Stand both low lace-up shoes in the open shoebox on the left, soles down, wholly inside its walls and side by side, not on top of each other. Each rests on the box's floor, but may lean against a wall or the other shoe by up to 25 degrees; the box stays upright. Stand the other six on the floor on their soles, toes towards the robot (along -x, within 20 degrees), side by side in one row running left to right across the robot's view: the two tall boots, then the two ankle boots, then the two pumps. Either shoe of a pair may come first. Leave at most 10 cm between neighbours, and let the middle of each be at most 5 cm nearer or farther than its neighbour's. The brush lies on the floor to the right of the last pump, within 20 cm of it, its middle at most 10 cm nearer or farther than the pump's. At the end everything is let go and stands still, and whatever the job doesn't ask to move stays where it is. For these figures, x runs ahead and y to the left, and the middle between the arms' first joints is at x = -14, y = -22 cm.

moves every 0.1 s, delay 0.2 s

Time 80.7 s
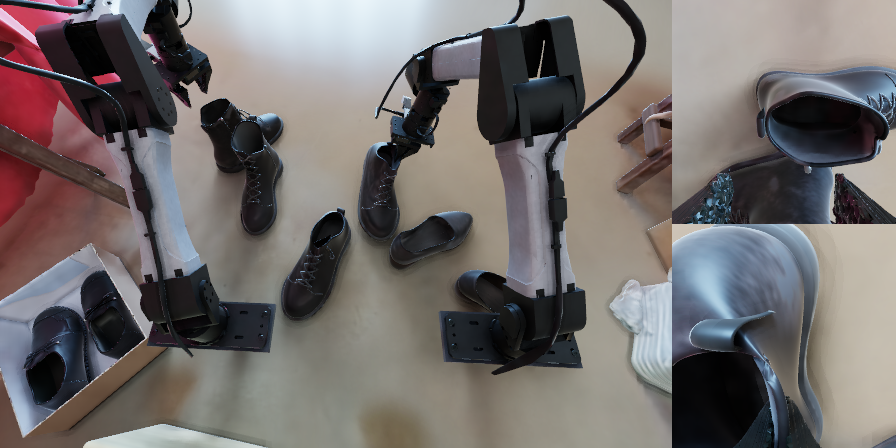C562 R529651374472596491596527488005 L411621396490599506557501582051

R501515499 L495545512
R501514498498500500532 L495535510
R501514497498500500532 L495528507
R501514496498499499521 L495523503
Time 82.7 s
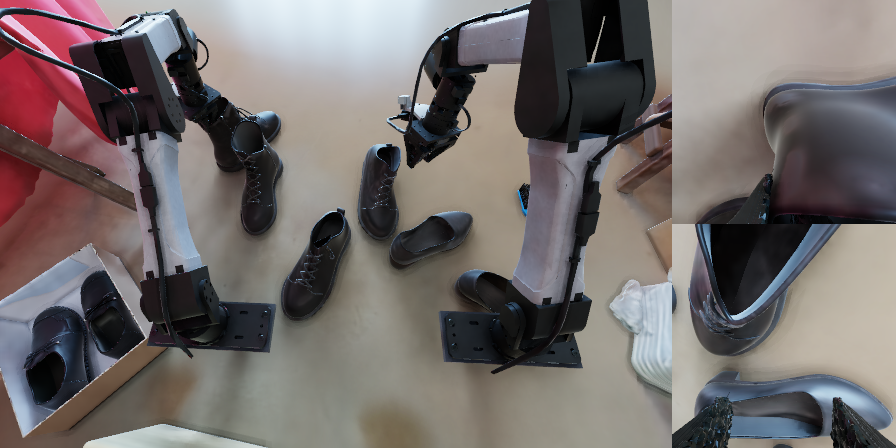C562 R540637356483597483577523559050 L408642396489599500556506582010

R513495468508438496500 L503481502
R514496468506439496500 L503467501
R514497468504439496500 L504453501503500499491
R513497467502440497500 L503447503505500499491
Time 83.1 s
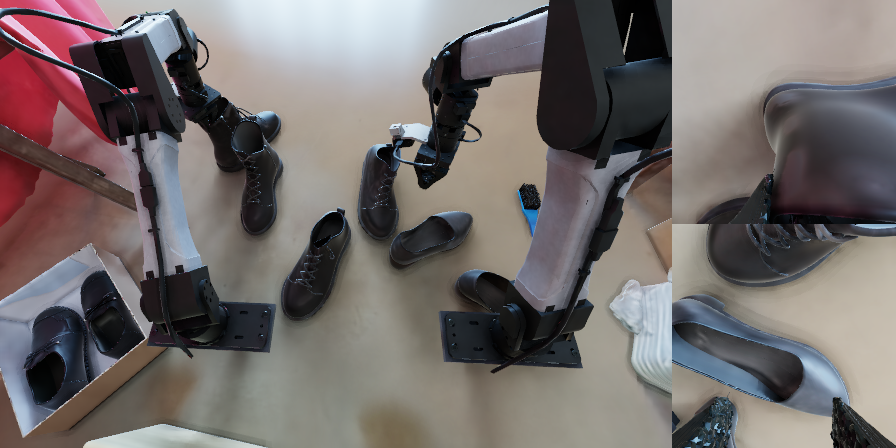C562 R544636342495598481527519594050 L408641396489599499556507582009

R513497467501441497500 L501447506507500500491
R512499471501448498500 L502455506507500500492
R511501475501454498500 L502461505507500500492
R509507482501465498500 L502465504506500500492
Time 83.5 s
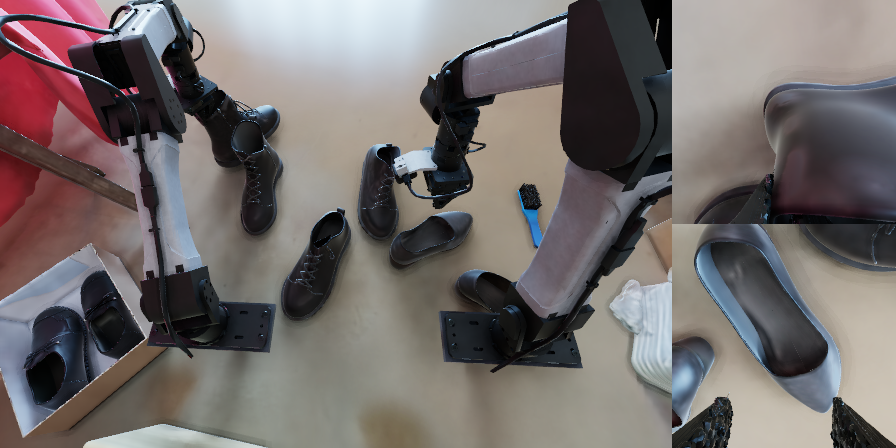C562 R547636331503598480482520596050 L408635397489599500556506582009

R508513487502474497500 L502465504506500500492
R508517489501484497500 L502465504506500500492
R508518490500491496500 L502465505507500500492
R507511496501494496500 L501466506507500500492
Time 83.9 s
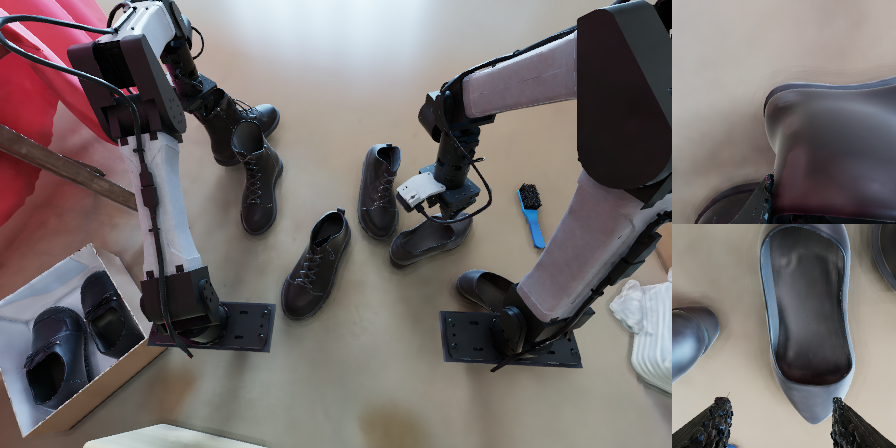C562 R548640325506598480458521588050 L408635396490599499556506582009

R506506499501496496500 L501468507507500500492
R505504499500496496500 L500469507507500501492
R505503497499496496500 L500475506506500501492
R506503497499496496500 L500485504504500501492
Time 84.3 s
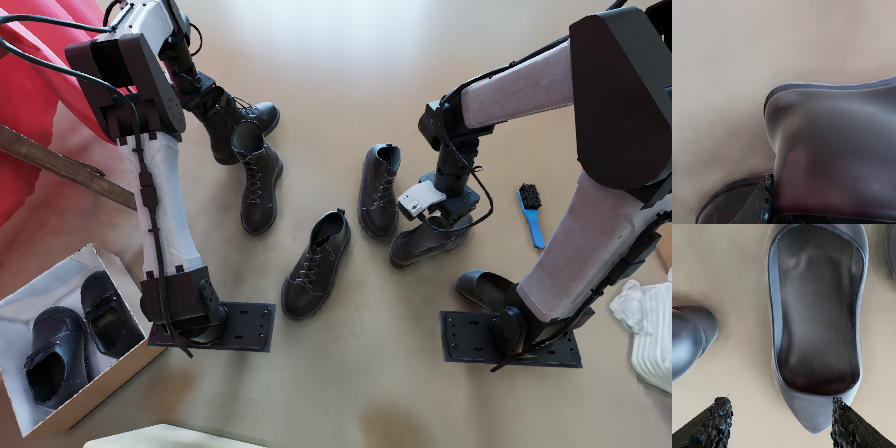C562 R549642324506598481457520588050 L408631396490599501556505582009

R506503497499496496500 L500497503
R505503497499496497500 L501507501
R503503496499497498500 L501510500
R502503497 L501511499
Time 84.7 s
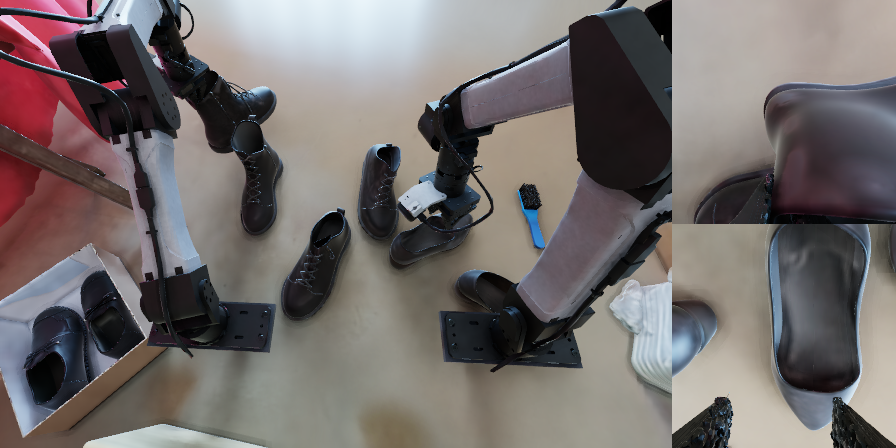C562 R550642324509598481455520587050 L408624398489599506556501583009

R501502498 L500510499
L500510499
L499510499
L499510499
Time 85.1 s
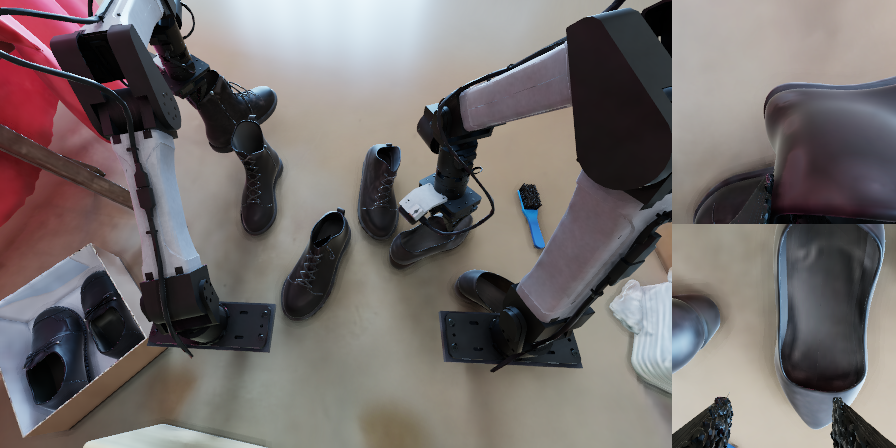C562 R550642324510598481454521586050 L409624398489599506557501582009

R501511497 L499498501501502501492
R502521494 L498485503504505501492
R503537494501500500500 L497461506508511504492
R503548497503500501500 L496437510513518506492
R502548502505500501500 L495411508517530509492
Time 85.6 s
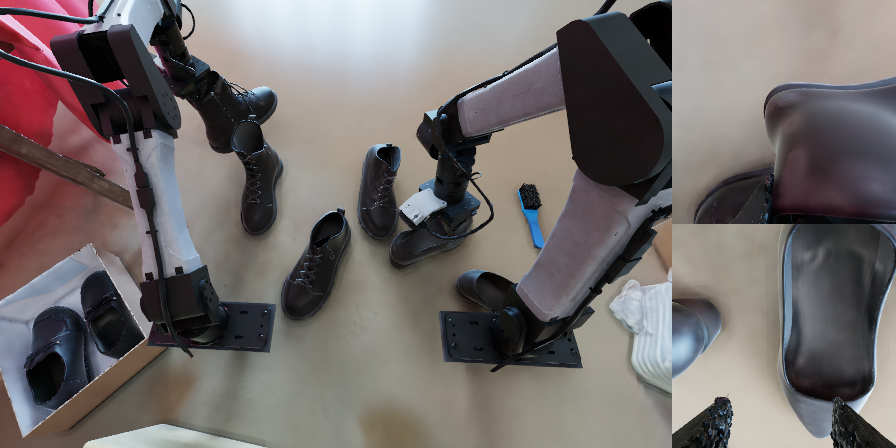C562 R551650320511597479454524585050 L409624398489599506560502580009

R501545507507500502500 L494389506521540512492
R500534510507500502500 L495387493520551513492
R501527510506500502500 L497399481516559514492
R501518506504501501500 L497430465508561514492
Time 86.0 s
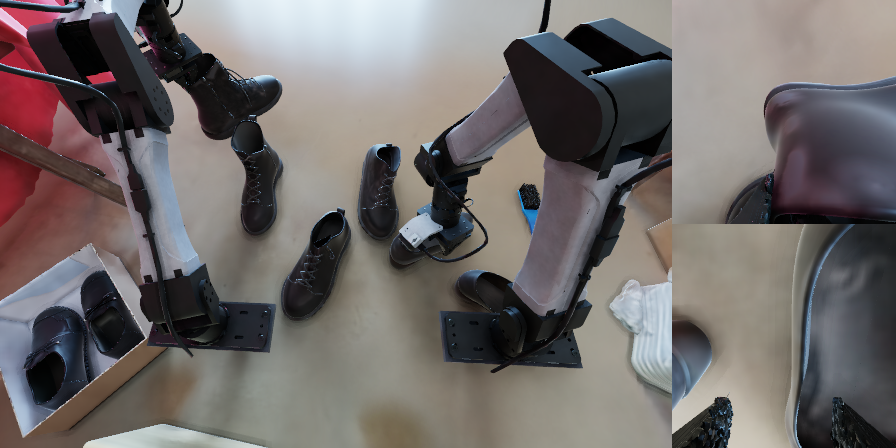C562 R552663317511597479453524585050 L408604399486597522581498559009

R502513501501501501500 L495458457502560514492
R502507500 L494480455499559513492
R502504501 L495486456499558512492
R501501501 L497486465502558511492
